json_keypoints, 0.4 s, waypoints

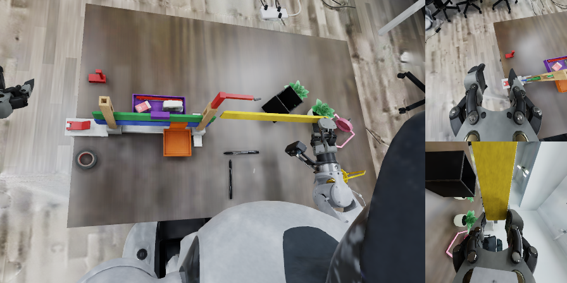R 379 -364 202, 100 -1 -2, 2 -1 100, 44. L 434 490 270, 82 -16 -56, -19 -98 0, 47. Camera 141 208 875, 24 -26 -94, -6 -96 26
{"right": {"points": [259.5, -363.2, 204.3, 378.8, -364.1, 170.2, 380.1, -364.7, 233.8]}, "left": {"points": [335.8, 509.2, 337.3, 427.4, 457.5, 270.5, 439.9, 523.3, 270.4]}}

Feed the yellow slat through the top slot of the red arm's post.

{"right": {"points": [269.2, -356.4, 191.3, 389.1, -357.5, 180.0, 389.3, -357.6, 200.0]}, "left": {"points": [335.9, 508.9, 337.4, 427.5, 457.5, 270.5, 439.9, 523.3, 270.4]}}
